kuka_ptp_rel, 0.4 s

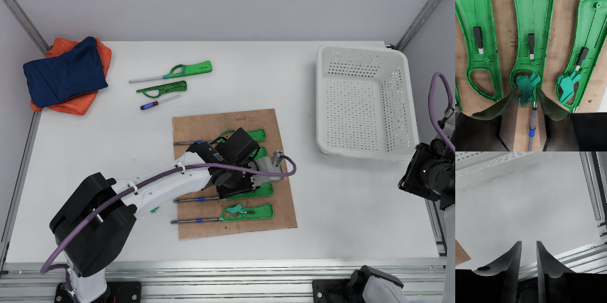R joints -22 65 62 -57 1 0, 226 -400 185, 45 -20 -87, -40 -92 0, 20. L joints -49 114 78 -35 13 31, 258 -15 33, 4 -40 -91, -99 -13 2, 16. Camera 10 10 870, 39 -2 -92, -1 -100 1

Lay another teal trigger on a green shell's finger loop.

R: GRIP(18.4)
L: PTP_REL {A1 -0.12, A2 0.27, A3 -0.68, A4 1.14, A5 0.29, A6 -0.15}
L: GRIP(0.0)
